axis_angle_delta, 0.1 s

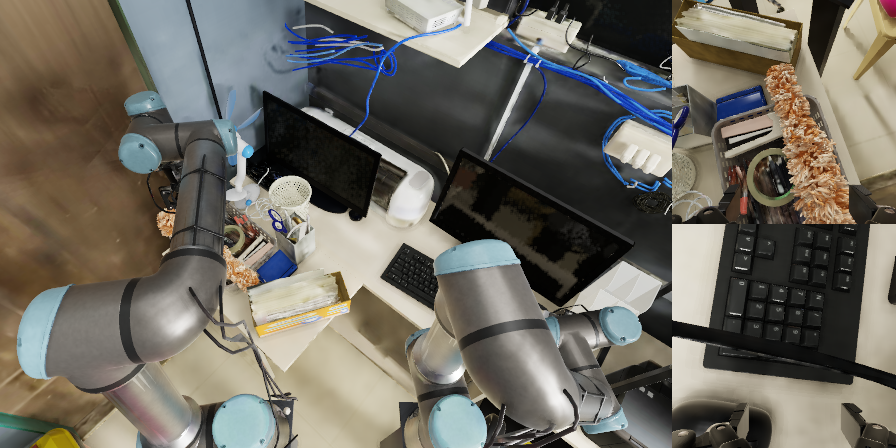R 236 -551 58, 21 -5 -98, 88 -43 21, 76. L 511 400 267, -17 -17 -97, -55 83 -5, 88. Camera -97 48 1086, 57 -1 -82, 1 -100 2

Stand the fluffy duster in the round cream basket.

right position: 0.0 0.0 0.0; rotation: 0.20 0.67 -0.72 0.1; gripper: 7.7
left position: 1.6 5.7 -7.8; rotation: -0.37 0.65 0.66 16.3
